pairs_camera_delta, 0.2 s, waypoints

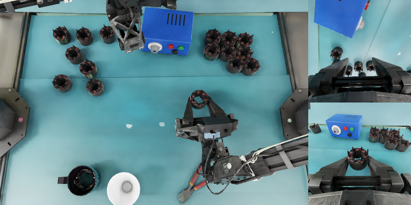R 124 -6 644, -9 -85 52, 100 -8 3, 44. L -68 -171 609, 2 27 96, 33 91 -26, 63. Camera 677, 0 -28 -96

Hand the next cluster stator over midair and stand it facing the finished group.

R: position x=+14 y=-1 z=+5 rotation rx=+0.0 ry=+0.9 rz=+2.9 grip=-23 | L: position x=-23 y=-19 z=+13 rotation rx=-0.5 ry=-0.8 rz=-0.6 grip=+1
